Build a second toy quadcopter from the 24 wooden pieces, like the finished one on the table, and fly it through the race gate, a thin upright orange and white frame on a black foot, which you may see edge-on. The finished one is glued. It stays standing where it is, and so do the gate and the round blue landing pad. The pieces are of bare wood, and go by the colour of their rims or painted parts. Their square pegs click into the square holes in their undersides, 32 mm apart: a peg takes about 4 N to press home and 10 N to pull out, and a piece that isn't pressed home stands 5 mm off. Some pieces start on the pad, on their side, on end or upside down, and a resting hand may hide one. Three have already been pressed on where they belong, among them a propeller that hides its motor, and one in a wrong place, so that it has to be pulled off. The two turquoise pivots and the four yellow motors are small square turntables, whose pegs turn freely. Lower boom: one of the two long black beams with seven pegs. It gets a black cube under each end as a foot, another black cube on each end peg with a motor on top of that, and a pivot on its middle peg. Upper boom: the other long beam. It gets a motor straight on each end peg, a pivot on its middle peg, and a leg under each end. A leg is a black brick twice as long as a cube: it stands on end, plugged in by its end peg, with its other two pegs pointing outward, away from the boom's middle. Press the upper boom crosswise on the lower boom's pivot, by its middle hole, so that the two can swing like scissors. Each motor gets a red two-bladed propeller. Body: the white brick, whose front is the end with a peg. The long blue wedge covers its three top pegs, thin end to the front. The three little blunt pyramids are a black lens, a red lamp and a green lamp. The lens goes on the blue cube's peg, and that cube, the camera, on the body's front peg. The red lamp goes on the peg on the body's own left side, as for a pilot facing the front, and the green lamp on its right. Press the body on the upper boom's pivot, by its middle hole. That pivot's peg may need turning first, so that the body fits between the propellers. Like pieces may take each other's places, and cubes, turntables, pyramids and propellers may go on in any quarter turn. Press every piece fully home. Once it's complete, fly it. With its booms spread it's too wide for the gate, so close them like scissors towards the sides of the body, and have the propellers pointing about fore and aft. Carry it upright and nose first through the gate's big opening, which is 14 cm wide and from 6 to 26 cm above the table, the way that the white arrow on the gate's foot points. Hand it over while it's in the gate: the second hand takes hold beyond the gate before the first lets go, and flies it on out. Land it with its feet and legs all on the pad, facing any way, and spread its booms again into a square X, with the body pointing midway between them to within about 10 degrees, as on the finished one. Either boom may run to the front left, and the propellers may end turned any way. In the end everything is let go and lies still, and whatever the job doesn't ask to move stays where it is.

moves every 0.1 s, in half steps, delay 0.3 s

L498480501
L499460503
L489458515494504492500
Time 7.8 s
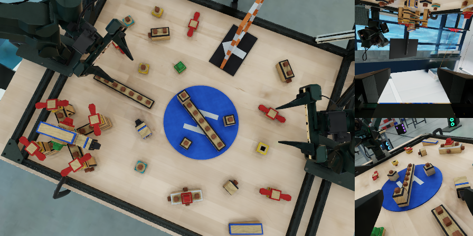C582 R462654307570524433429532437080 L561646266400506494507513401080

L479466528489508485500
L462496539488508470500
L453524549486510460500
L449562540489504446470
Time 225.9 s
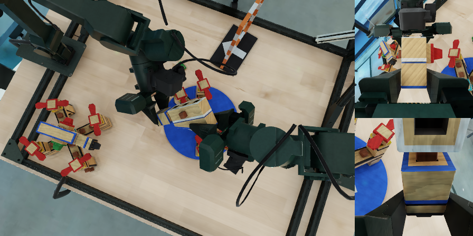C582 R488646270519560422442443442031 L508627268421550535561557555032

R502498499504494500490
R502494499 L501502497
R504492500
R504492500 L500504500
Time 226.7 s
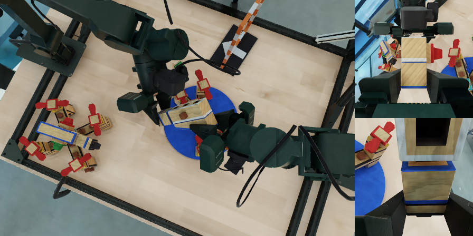C582 R489646270516559421441441444031 L508628267421550535561557555032

R507488501 L498506496
R506490500498500496490 L499510498498500496490
R506492500 L499510498
R504492500 L500506500
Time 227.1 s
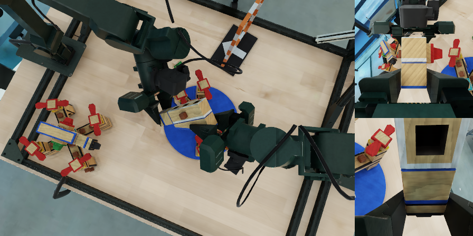C582 R490645270517558420441442445031 L508628267421550535561558555032

R504492500 L499506498
R504492500 L499508498
R500496500 L500502500
R498502501500500500490 L501500502500500500490
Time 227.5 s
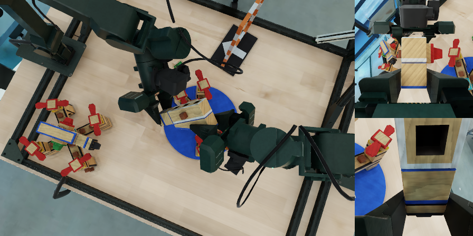C582 R490645270517558420440442445031 L508627267421550535561557555032

R497504499 L501498502
R496504500501500502490 L501500502501500502490
R496504500
hold
hold
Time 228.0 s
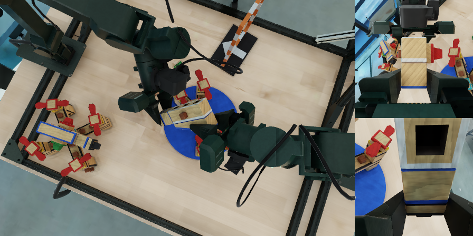C582 R490645270517558420440442445031 L508627267421550535561557555032

hold
R500502500500500500519
R500500500500500500519
R496490517500500500514
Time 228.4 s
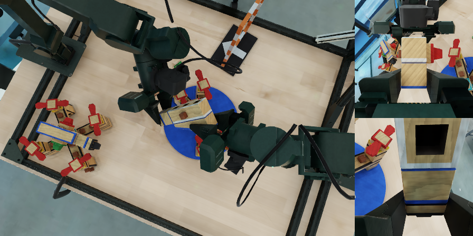C582 R490645270517558420441442445031 L508628267421550535560558555032

R490480534
R491496568505500491500
R491520590510500483500
R489556610517500473500
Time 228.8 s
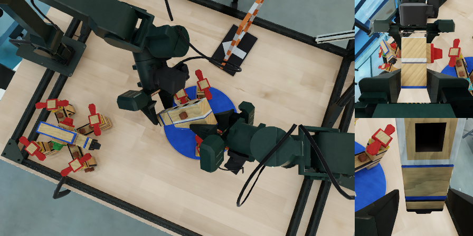C582 R489645271517558420441442445048 L508628267421550535560558555032

R488576617522498469500
R497592620526500468500
R508592620529502466500
R529592613531504470500
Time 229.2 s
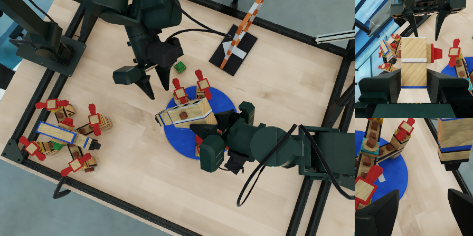C582 R487649290525561425434454440048 L508628267421550535560558555032

R545592611532504474500
R549584592528504478500
R543578578523504482500
R530562537513504490500
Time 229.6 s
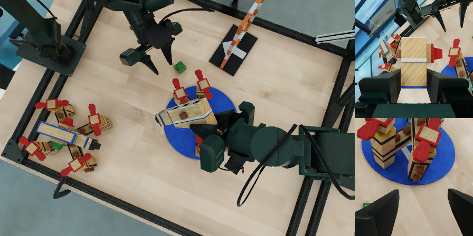C582 R490667314538568437426483436048 L508628267421550535560558555032

R522548506507502495500
R510524494
R504508498
hold
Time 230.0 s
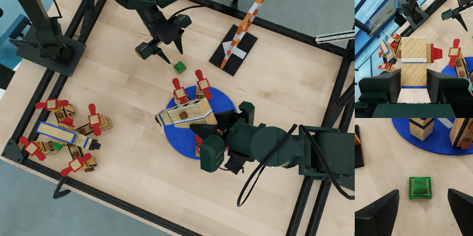C582 R498682326544571446423499437048 L508628267421550535560558555032

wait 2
R507516491
R515532485
R516540481500500500493
R514536481499500503493
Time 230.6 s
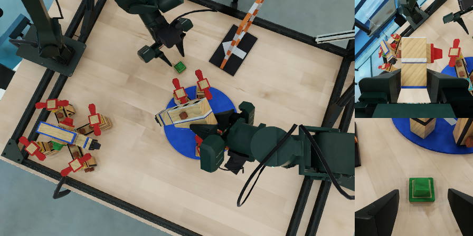C582 R499684325544571446423500436048 L508628267421550535560558555032

R507520491499500503474
R504506498500500500478
R503500501500500500487
R500502500500500500490
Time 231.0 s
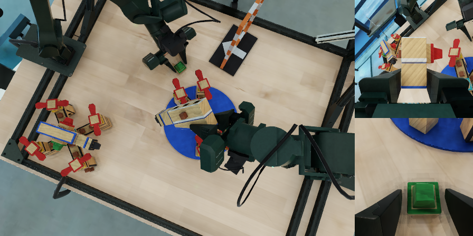C582 R502691322544572446423499437038 L508628267421550535560558555032

R500502500500500500490
R497502499500500500490
R500480500
R499460498
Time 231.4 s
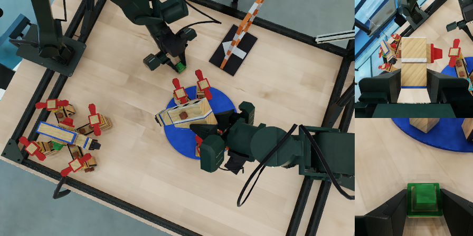C582 R502691322544572446423499436031 L508628267421550535560558555032

R483430501507502497490
R465408499514506497490
R454404493520510496490
R453410485526514494490
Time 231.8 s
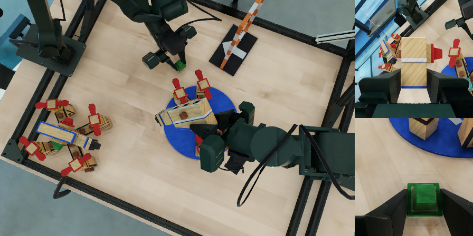C582 R502688322544572446423499436031 L508628267421550535560558555032

R471410460533518491490
R491408441538522487490
R504408420541522483490
R513412415538520482490
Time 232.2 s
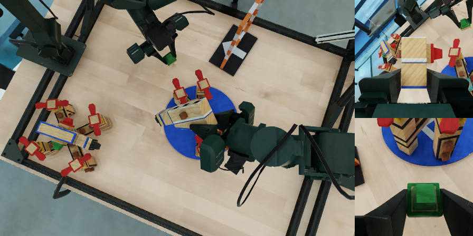C582 R493667319543578454418512444031 L508628267421550535560558555032

R506408409533516480490
R498404410530516477490
R484400409528516473490
R477396412525514470490
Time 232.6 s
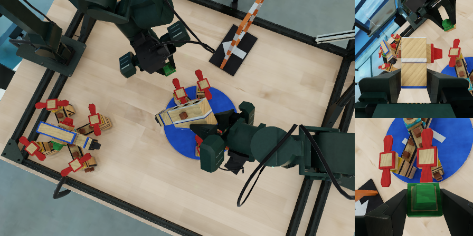C582 R494649303546583469413534464031 L508628267421550535560558555032

R478400414520512470490
R484402414518512469490
R503430423513510473490
R518456428511508478490
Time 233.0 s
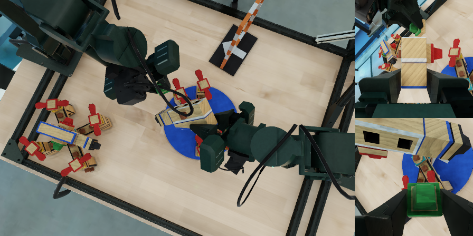C582 R491630285558579478418555482031 L508628267421550535560558555032

R539486441508506484490
R548500444509506485490
R543512474505502491490
R532516500
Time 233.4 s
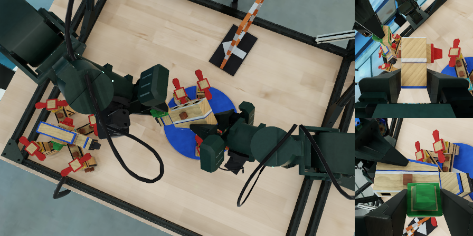C582 R492617269569570480428569493031 L508628267421550535560558555032

R516510508
R505506502
hold
hold
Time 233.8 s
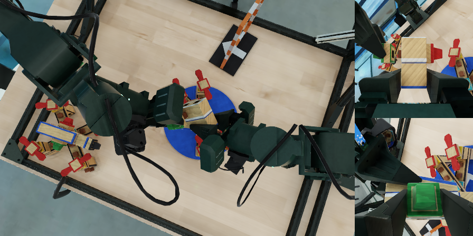C582 R500620265572567482431573496031 L508628267421550535560558555032

hold
hold
R503500501502498499490
R502502506504496500490
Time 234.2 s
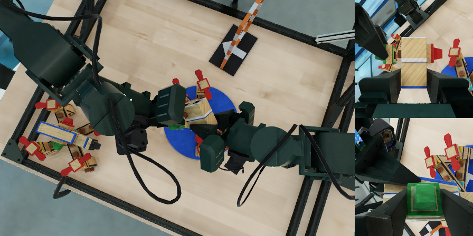C582 R500620265572567481431573497031 L508628267421550535560558555032

R504502505
R503504503
R503504503
R503504503
R503504503
R503502501
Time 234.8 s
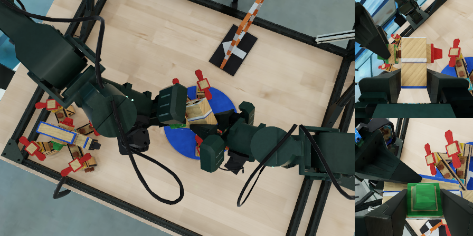C582 R501621266572567484431573497031 L508628267421550535560558555032

R502502504
R500498504
R499500503
R497502499
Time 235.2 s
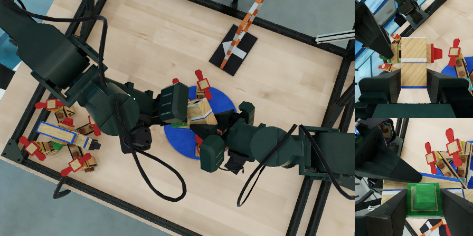C582 R501621266572567484431573497031 L508628267421550535560558555032

R499502498
R503504497
R504502498
R503500501
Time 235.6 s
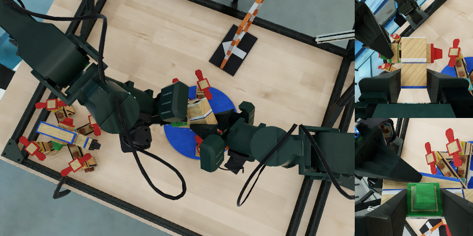C582 R501621267572567483432573496031 L508628267421550535560558555032

R503498503 L500498500
R502502506
R502506506 L499498498
R504506505 L499498498501498502490
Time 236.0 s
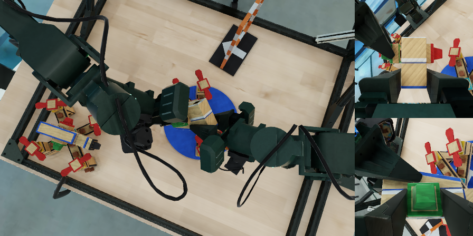C582 R502622266572567484431573497031 L508628267421550535560558555032

R505506507501498502490 L497494499
R505506507 L498496496
R505508507 L496494495
R506510508502498499490 L496494495499498503490
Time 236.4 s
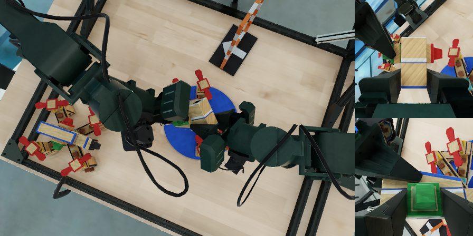C582 R502622267572567483431573497031 L509628268421550535561557555032

R506510508 L498494494
R505508507503498501490 L498492494
R505508507 L496492495500498504490
R503506507 L496492495
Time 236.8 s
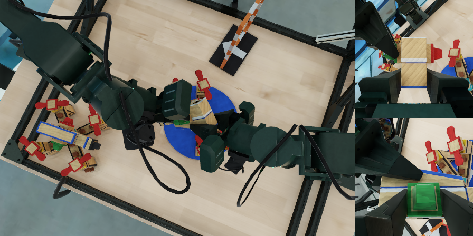C582 R503622268572567483432573496031 L508628267421550535560557555032

R502508506 L498492494
R504506505 L498492496
R501502502 L499496498500498500490
R499500498500500500490 L500500500500500500490
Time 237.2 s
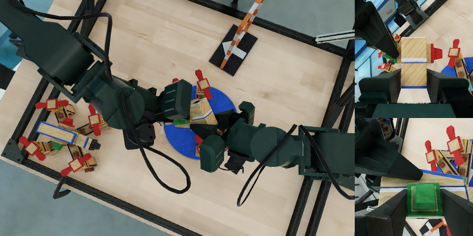C582 R503623268572567483431573496031 L508628267421550535560557555032

R498498496 L502502504500502500490
R498500496 L502504504499502498490
L501504502
hold
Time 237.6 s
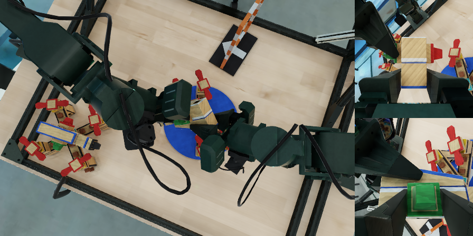C582 R503622268572567483432573496031 L508628267420550535560558556032

L502502504
hold
hold
hold
